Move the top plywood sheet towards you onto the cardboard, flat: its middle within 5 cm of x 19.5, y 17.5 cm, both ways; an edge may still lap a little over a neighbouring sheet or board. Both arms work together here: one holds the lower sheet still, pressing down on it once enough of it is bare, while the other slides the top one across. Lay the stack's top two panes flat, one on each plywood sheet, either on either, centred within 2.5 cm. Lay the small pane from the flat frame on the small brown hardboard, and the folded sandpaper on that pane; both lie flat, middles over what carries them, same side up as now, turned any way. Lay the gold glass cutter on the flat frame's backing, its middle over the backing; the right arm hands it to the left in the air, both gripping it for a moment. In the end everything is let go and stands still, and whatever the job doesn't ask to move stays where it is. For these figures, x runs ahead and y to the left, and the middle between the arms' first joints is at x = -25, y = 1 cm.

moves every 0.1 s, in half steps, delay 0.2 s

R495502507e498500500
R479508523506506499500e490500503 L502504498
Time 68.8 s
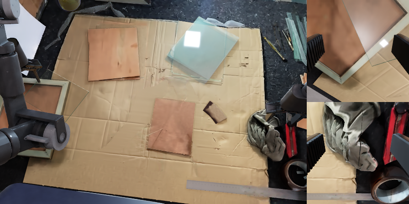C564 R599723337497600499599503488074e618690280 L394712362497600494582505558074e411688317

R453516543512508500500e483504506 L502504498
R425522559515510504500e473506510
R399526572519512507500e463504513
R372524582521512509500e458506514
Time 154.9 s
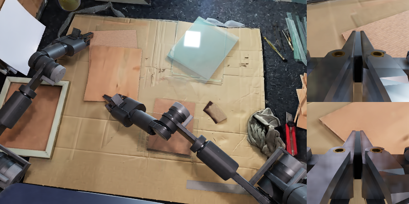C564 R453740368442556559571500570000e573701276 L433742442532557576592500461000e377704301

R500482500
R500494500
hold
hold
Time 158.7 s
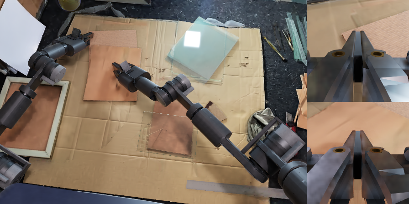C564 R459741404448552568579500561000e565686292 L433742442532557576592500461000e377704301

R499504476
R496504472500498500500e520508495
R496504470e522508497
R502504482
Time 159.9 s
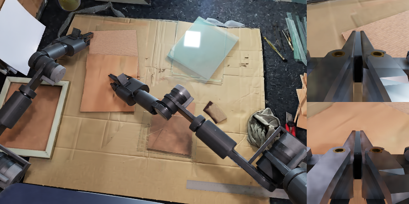C564 R457741390445551565576500565000e571692287 L433742442532557576592500461000e377704301

R498506470500498498500
R498506474
R498506474498496500500
R498506470
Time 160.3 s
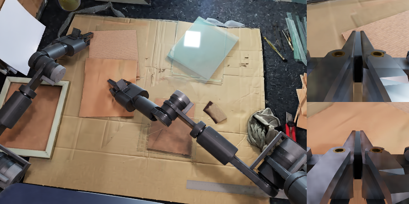C564 R456741384444551565575499566000e573695285 L433742442532557576592500461000e377704301

R500506472
R496504470500496498500
R496506474
R499504476498498498500
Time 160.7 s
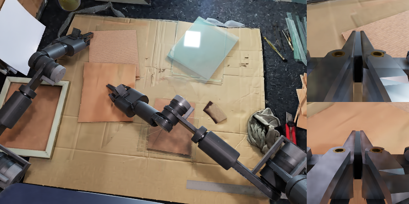C564 R455741379443552563574500567000e575696282 L433742442532557576592500461000e377704301

R498504470496498499500
R496504470496496499500
R496504470
R499504476497498496500
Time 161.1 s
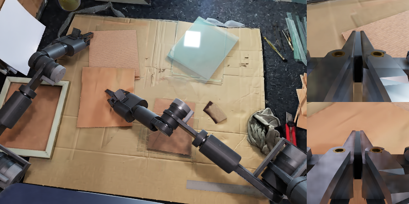C564 R454741373442553561572500569000e576698281 L433742442532557576592500461000e377704301

R498506474
R496504472498496498500
R496506468495496497500e508498503
R498502472497496496500
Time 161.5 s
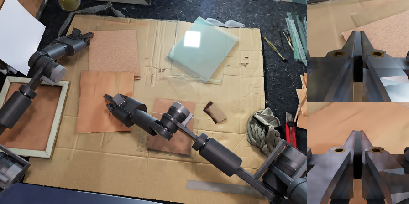C564 R454741368441555559571500570000e577698280 L433742442532557576592500461000e377704301

R499502476
R499506478497498496500
R496506474
R497502476498496498500
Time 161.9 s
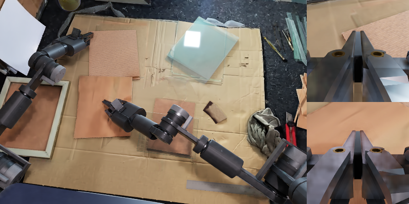C564 R453741363441557557569499572000e578698280 L433742442532557576592500461000e377704301

R497504476
R502506482498498498500
R499504480
R500504486498498498500
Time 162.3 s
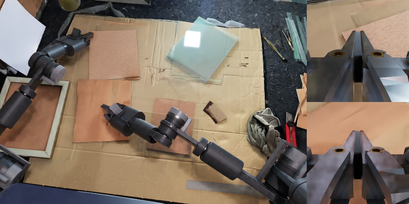C564 R452742358441559555568500574000e578699280 L433742442532557576592500461000e377704301

R498504488
R498502488500498498500
R498502486
R498502488498498498500
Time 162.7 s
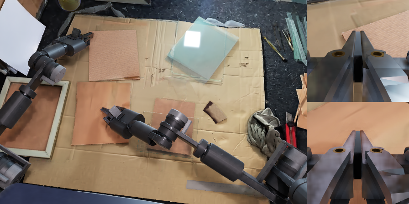C564 R452742355440560554567500574000e579699280 L433742442532557576592500461000e377704301

R500502488
R501500492
R499502492
R499502492
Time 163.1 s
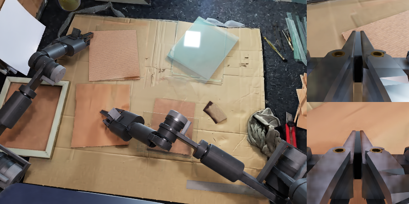C564 R452742353440561552566500575000e579699280 L433742442532557576592500461000e377704301

R499502492
R499502492500498498500
R499502492
R499502494
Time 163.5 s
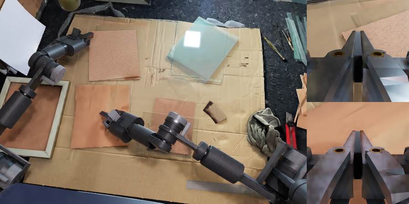C564 R452742352441561552566500575000e579699279 L433742442532557576592500461000e377704301

R499502494
R499502494
R499500494498500498500
R501502494
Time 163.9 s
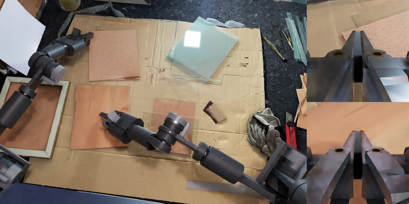C564 R451742351441561552565499576000e579699279 L433742442532557576592500461000e377704301

R499500494
R499500494
R499502494
R499502496500498500500
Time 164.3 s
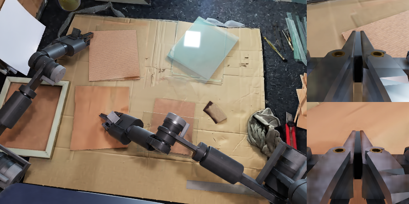C564 R451742350441562551565499576000e578699279 L433742442532557576592500461000e377704301

Re505494507
hold
hold
hold
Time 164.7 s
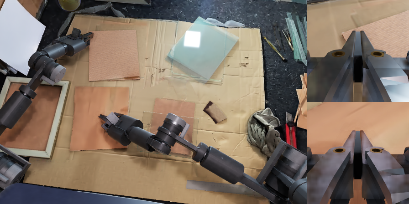C564 R451742349440562551565500576000e579699279 L433742442532557576592500461000e377704301

hold
R503504495
R505504495498500498500
R511504492
R515502490497500496500
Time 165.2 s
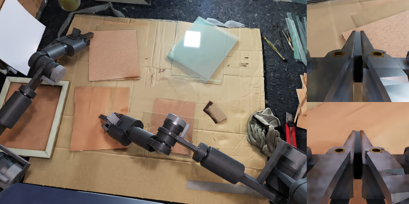C564 R451742348440562551565500576000e579699279 L433742442532557576592500461000e377704301

R515502490
R513500490
R509490495
R504478497
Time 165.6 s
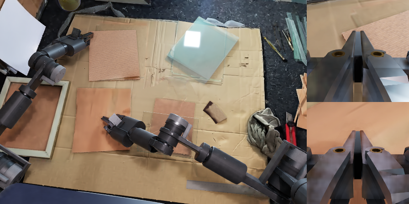C564 R454742347442564550565500576000e581699280 L433742442532557576592500461000e377704301

R500482500
R498480502
R498472500
R498480502
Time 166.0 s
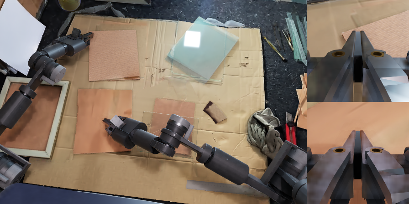C564 R455741345442565549565500576000e582699280 L433742442532557576592500461000e377704301

R498480502
R500474500
R498480502
R498478502e498486518
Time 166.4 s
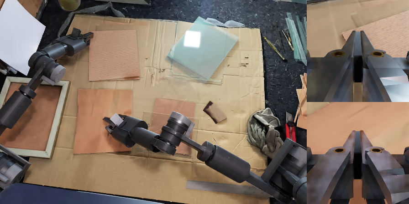C564 R456737345443566549565500576000e582697281 L433742442532557576592500461000e377704301

R498472500e499482520
R498480502
R498492500
hold
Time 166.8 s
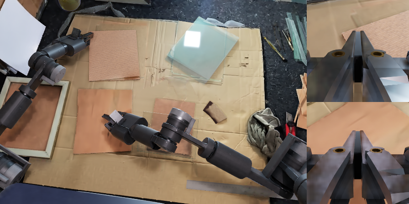C564 R456733345443565549565500576000e582695284 L433742442532557576592500461000e377704301

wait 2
R513500524498504500500e503498504
R558506587498518502500e520502497
R623512663501534506500e543506490
R699520715503548508500e566508483
